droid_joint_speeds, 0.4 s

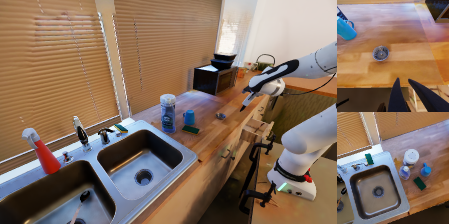R joints -37 -22 -15 -156 12 148 -3, 298 -332 344, 32 -9 -94, -20 -98 2, 24. Camera 250 736 855, 48 -73 -49, -84 -54 -1

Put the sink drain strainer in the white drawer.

[0.23, 0.31, 0.28, 0.25, 0.04, 0.09, 0.46, 0.64]
